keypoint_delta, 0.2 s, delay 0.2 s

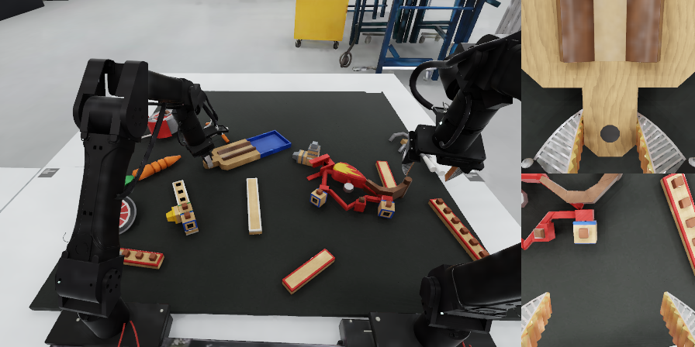R 329 364 423, 7 97 24, 96 0 -28, 70. L -172 536 681, 19 97 12, 53 0 -85, 30. Camera 566, -1 66 76, 100 1 0

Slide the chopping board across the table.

R500500500 L519504511502495535534495484
